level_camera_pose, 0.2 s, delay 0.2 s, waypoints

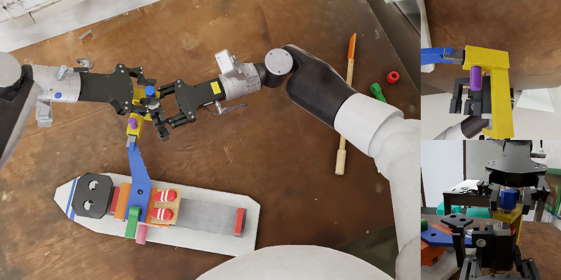R -101 841 310, -93 -3 -36, -36 -6 93, 46. L -113 758 315, 83 54 15, -17 0 98, 30. Camera 979, 0 96 28, 100 0 0
R475710327407497464464494593046 L472690329583554515483500598030

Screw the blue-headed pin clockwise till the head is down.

R475710327407497464464494593001 L471688328580554527469499595030
